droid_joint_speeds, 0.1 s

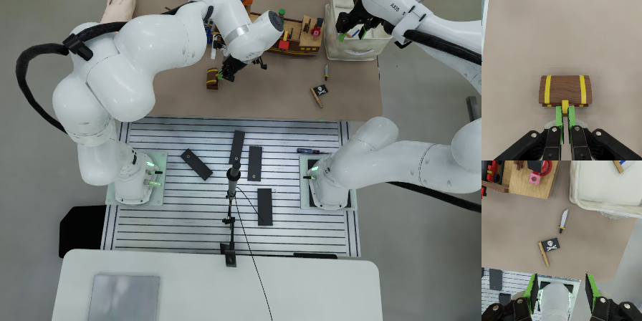R joints 50 -38 -35 -131 -21 96 16, 387 -380 253, 0 0 -100, 18 -98 0, 62. L joints -75 18 23 -110 12 101 -147, 351 59 56, -1 55 -84, 100 0 -1, 8. Camera -240 -26 1003, 25 0 -97, 3 -100 1

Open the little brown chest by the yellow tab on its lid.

[0.00, 0.00, 0.00, 0.00, 0.00, 0.00, 0.00, 0.28, 0.08, -0.62, 0.06, -0.63, -0.08, 0.70, 0.10, 1.00]
